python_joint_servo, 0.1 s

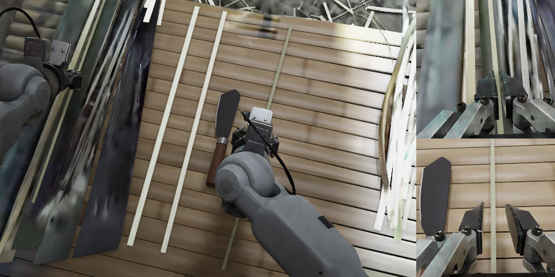R joints -8 77 -42 68 92 -20 58, 705 -15 65, 67 -4 -74, -6 -100 0, 25. L joints -13 -47 69 -51 -102 27 -9, 751 404 70, 59 0 -80, 2 -100 1, 5. Camera 112 -32 1223, 43 9 -90, 21 -98 0
right.servo_j([-0.133, 1.337, -0.731, 1.185, 1.614, -0.347, 1.020])
right.gripper.move(0.025)
left.servo_j([-0.221, -0.822, 1.213, -0.895, -1.778, 0.475, -0.150])
left.gripper.move(0.005)

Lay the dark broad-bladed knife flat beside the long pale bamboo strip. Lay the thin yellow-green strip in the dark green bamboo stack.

right.servo_j([-0.133, 1.340, -0.727, 1.177, 1.621, -0.349, 1.025])
right.gripper.move(0.024)
left.servo_j([-0.243, -0.828, 1.256, -0.882, -1.793, 0.462, -0.133])
left.gripper.move(0.000)
